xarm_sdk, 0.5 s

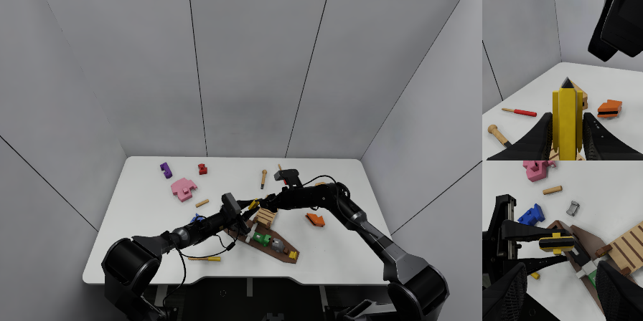R 305 -50 269, 32 58 -74, 47 -78 -41, 52. L 322 -4 212, 52 -84 -16, -85 -51 -9, 21. Camera -101 59 970, 63 -2 -77, 0 -100 2
right.set_servo_cartesian([305.3, -49.7, 268.9, -151.2, -31.9, 14.9])
right.set_gripper_position(439)
left.set_servo_cartesian([321.6, -3.5, 212.1, -150.0, -79.4, -88.5])
left.set_gripper_position(177)

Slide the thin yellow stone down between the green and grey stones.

right.set_servo_cartesian([305.5, -49.7, 269.1, -151.2, -31.8, 15.0])
right.set_gripper_position(446)
left.set_servo_cartesian([315.4, -7.1, 204.6, -155.6, -79.4, -84.1])
left.set_gripper_position(4)
